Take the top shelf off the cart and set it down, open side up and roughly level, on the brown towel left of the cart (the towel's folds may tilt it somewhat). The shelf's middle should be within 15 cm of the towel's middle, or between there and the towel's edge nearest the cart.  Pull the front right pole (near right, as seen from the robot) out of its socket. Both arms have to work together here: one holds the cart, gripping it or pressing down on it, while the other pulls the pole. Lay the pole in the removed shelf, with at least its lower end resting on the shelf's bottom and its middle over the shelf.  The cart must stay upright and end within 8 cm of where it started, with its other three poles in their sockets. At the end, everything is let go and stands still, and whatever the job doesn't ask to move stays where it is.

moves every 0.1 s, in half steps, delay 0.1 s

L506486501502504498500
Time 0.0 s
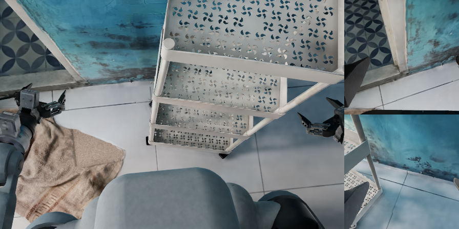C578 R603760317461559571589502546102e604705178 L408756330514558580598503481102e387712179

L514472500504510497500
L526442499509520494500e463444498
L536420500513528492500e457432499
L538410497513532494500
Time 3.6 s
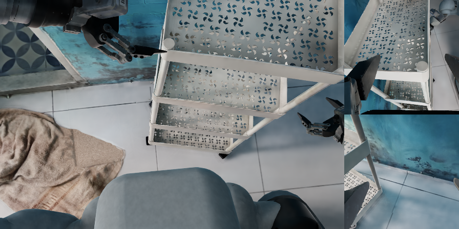C578 R603760317461559571589502546102e604705178 L498623312579561511501517401079e383608241

L565510478485510519492
L541502489492506510500e561450499
L537502489493504507490e561454491
L533504492492502512490
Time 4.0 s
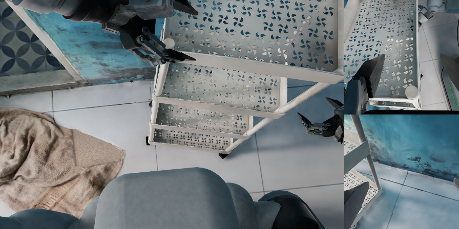C578 R603760317461559571589502546102e604705178 L509624308573568501494508400068e396597242

L538506487490506512493
L531500491493504507500
L525500494495502505500e551472491
L521500492495504505500e550472483
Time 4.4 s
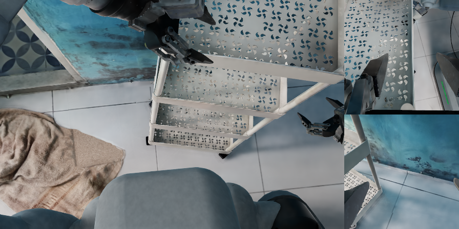C578 R603760317461559571589502546102e604705178 L515625305568573495491501400061e406591243

L512502500
L512500500498500502500
L514500498496502503500
L515500495e535486494
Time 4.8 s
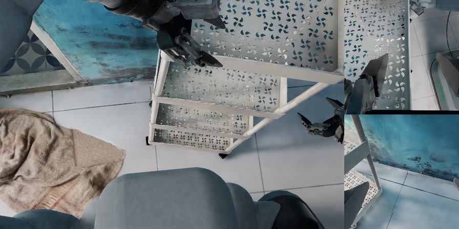C578 R603760317461559571589502546102e604705178 L518626305566575492490499401061e412588242

L513500496496502503500e535486492
L506500499
hold
hold
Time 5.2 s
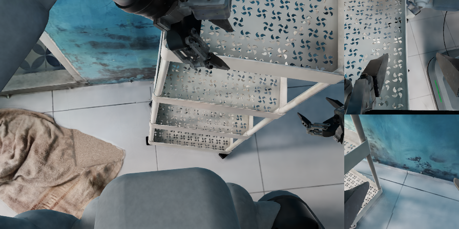C578 R603760317461559571589502546102e604705178 L521626303565576490488497401061e418586242

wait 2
L506508499500500502494
L510516498500500502494
L522534496500500500491
L533548494500500500494
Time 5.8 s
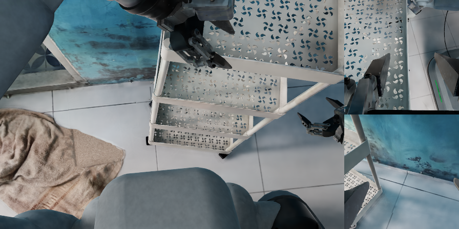C578 R603760317461559571589502546102e604705178 L522628304564576490489497401055e419586242

L535556492498500502489
L531550491498502502492
L525538494500502500494
L515524495
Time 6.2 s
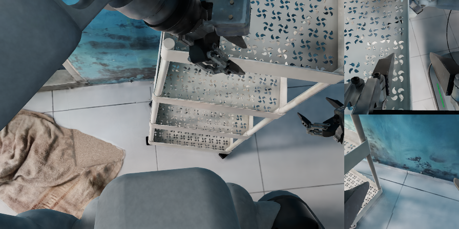C578 R603760317461559571589502546102e604705178 L528636303564576490489497401045e420585243

L511520496500500500485
L514518498500500500486e513496496
L513520496500502500490e516494497
L510518498
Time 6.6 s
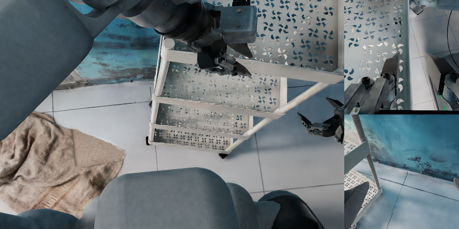C578 R603760317461559571589502546102e604705178 L531640302565576490489496401032e421585244

L508514499
L506510499
L508510499500500500480
L510512498500500500480
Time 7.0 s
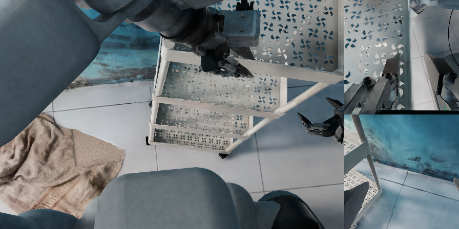C578 R603760317461559571589502546102e604705178 L532642302564576490488497401030e423585243

L510512496500500500486
L506506497500500500487
L502504498500500500491
hold
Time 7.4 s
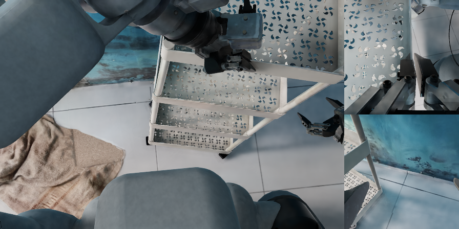C578 R603760317461559571589502546102e604705178 L534644302565576490489497401003e423584244

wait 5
L502496500
L502490500
L502478500
L502466502
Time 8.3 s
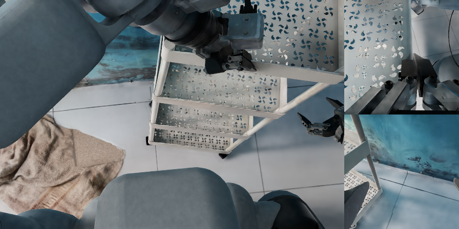C578 R603760317461559571589502546102e604705178 L534643302564576490489496401002e424584244

L497452505
L491446506
L481446505
L472446505
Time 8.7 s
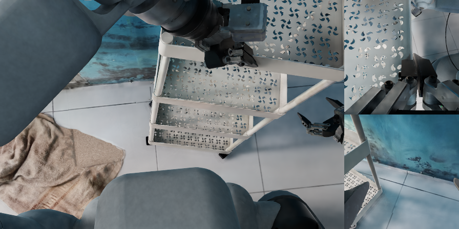C578 R603760317461559571589502546102e604705178 L533637301564576489489495401002e424584243

L474458504
L483468505
L492482503
L497488505
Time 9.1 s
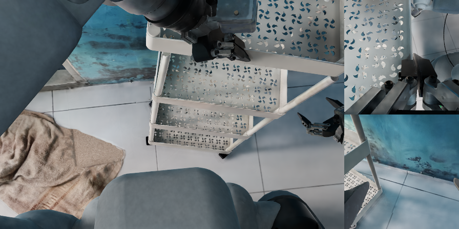C578 R603760317461559571589502546102e604705178 L529630301564576489489496401002e422584241

L499494504
L499494504
L498494502
L498494502
L500494502
hold
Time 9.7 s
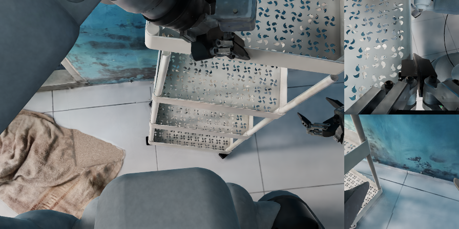C578 R603760317461559571589502546102e604705178 L528629301564576490489496401002e422584241

hold
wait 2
L471500497501488496499
L442498492502476489499
L441496488502478489499
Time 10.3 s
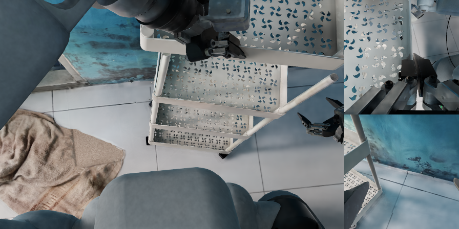C578 R603760317461559571589502546102e604705178 L527629302566575493492497400002e420584239

L445502485503480491499e463512415
L437502487502474489499e466516398
L442502492503476491499
L441504490503478491499
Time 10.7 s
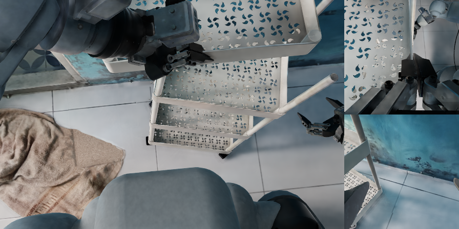C578 R603760317461559571589502546102e604705178 L513627300572569508511499401002e409588220

L435504487502476489499e475530405
L437500487504478489499e489526402
L435508489505482491499
L431510490503484491499
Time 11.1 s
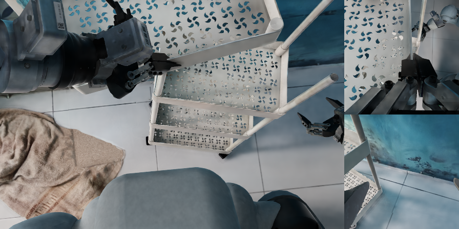C578 R603760317461559571589502546102e604705178 L501627298575563521526500404002e403594203

L427512490503484491499e482540432
L454508492503490493499e512516443
L452510492501492494499
L439514490501492494499
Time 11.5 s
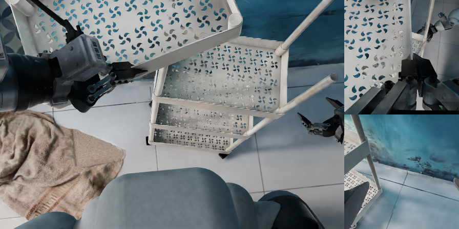C578 R603760317461559571589502546102e604705178 L489629296576559529535501406002e400601191

L429514490503490491499e489540449
L454508492503494493499e516516454
L450510494501492496499
L437514491501492494499
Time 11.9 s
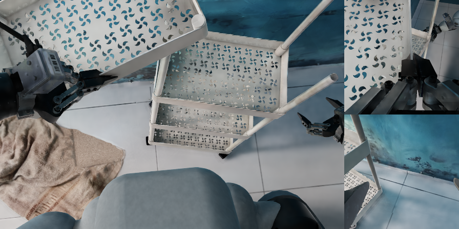C578 R603760317461559571589502546102e604705178 L477631295577555534540501408002e398607183

L429512490503490491499
L454508492503494493499e512518465
L458516491501494494499e518514464
L445530489501492496499
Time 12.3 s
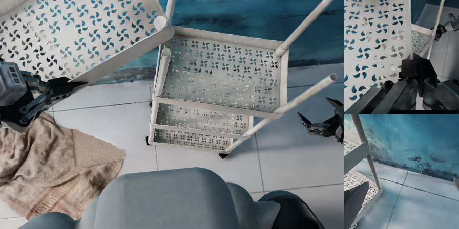C578 R603760317461559571589502546102e604705178 L465633293577551539545501411002e397614176

L437534487503490493499
L462518490501494496499
L478534492
L480558489498498500499
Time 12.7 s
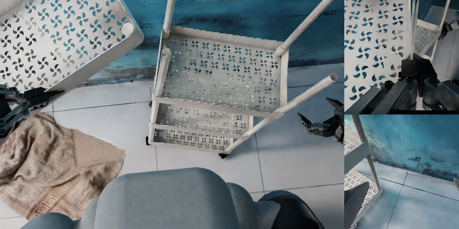C578 R603760317461559571589502546102e604705178 L455639291576549543549501413002e397620170

L479572485e504528475
L488546490500498500499
L492546491498498500499
L490560490498496502499
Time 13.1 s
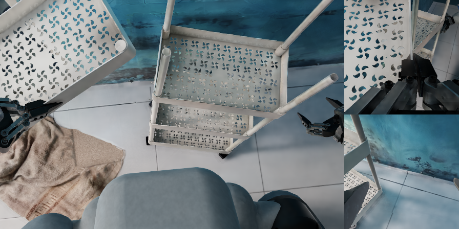C578 R603760317461559571589502546102e604705178 L452650289575550544550500414002e397625167

L487574486
L494550489498498500499e496524487
L494548491498498500499e496522490
Re506492499 L490560490498498502499
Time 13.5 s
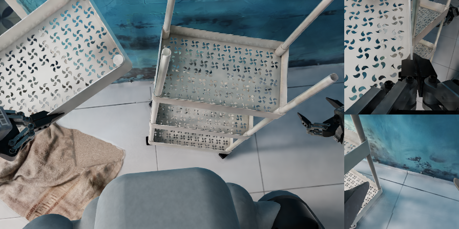C578 R603760317461559571589502546102e604705178 L449662287573551545552500415002e398628163

Re506492499 L490572488
L494548491498498500499
L494548491
L490562490499498504499
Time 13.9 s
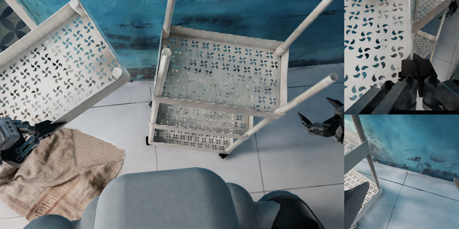C578 R603760317461559571589502546102e605704178 L447672285572553545553499415002e399631161

L490572488
L494546491
L494546491498498500499
L490562490
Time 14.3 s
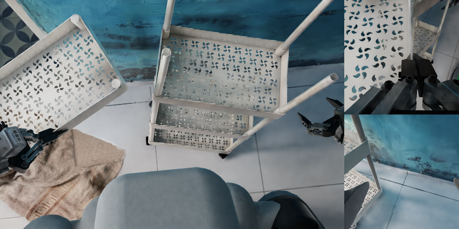C578 R603760317461559571589502546102e605704178 L444685283570555545554500416002e400631160

L492570487498498500499
L496546490
L496546490498498500499
L490562490498496502499
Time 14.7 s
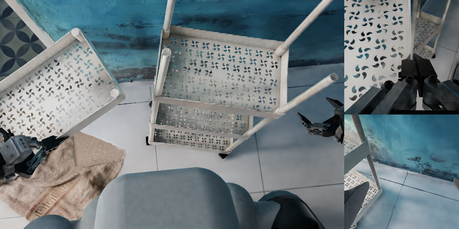C578 R603760317461559571589502546102e605704178 L442697281569556546555501417002e400631160

L491570485
L498546490496498499499
L496548490
L492562489498498502499
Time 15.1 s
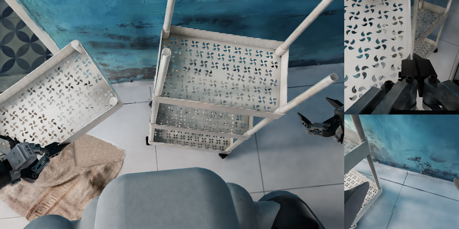C578 R603760317461559571589502546102e605704178 L440707280567558547557501418002e399631161

L490570488
L496546490498498500499
L494548491e483490519
L490560490498498502499e476490527
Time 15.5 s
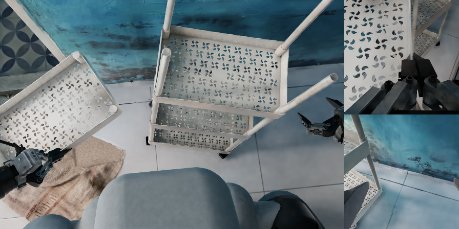C578 R603760317461559571589502546102e605704178 L437720278565560547557502418002e396631164

L487572484494496501499
L492548489
L492548491
L490560490498498502499
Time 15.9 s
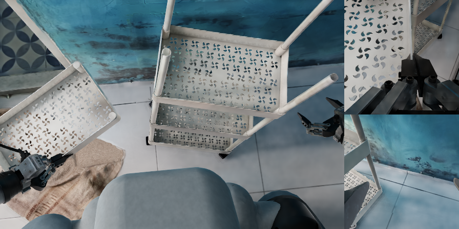C578 R603760317461559571589502546102e605704178 L435732275564561547558501419002e391631168

L487570486
L494546491
L490550490498496500499e473502529
L488562490e468506536
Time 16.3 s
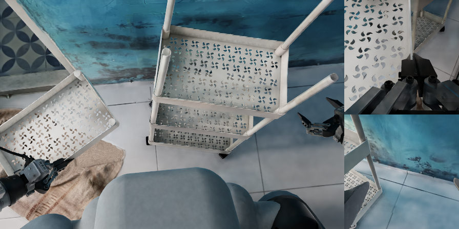C578 R603760317461559571589502546102e605704178 L432743274562563547559501420002e385633173

L489572482496496501499
L492548489
R495496497500498502500 L492548489496498503499
R490492492503496504500 L488560490
